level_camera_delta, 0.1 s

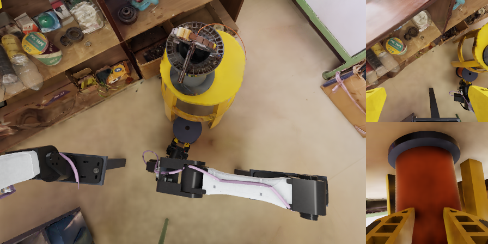R -6 933 74, 27 63 73, -91 -8 40, 33. L -346 257 247, 4 90 43, 100 -1 -7, 94. Camera 1041, 0 98 18, 100 0 0

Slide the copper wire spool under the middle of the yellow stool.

R530487522508504488499 L500500500
